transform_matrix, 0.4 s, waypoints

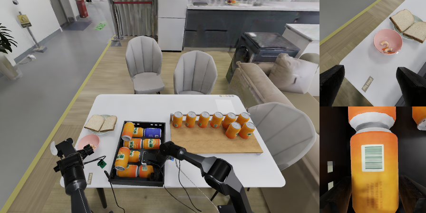R 250 112 35, -18 35 -92, 98 -4 -20, 65. L 241 464 229, 50 43 -75, 65 -76 -1, 83. Camera -82 75 895, 70 0 -71, 1 -100 1
right matrix: 0.110 0.978 -0.178 0.250 0.935 -0.041 0.353 0.112 0.338 -0.205 -0.919 0.035; gripper: 0.065
left matrix: 0.577 0.646 0.500 0.241 0.479 -0.763 0.434 0.464 0.662 -0.011 -0.750 0.229; gripper: 0.083

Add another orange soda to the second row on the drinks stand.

right matrix: 0.110 0.979 -0.174 0.253 0.934 -0.042 0.355 0.110 0.340 -0.201 -0.919 0.062; gripper: 0.024
left matrix: 0.577 0.646 0.500 0.241 0.480 -0.763 0.433 0.464 0.661 -0.010 -0.750 0.229
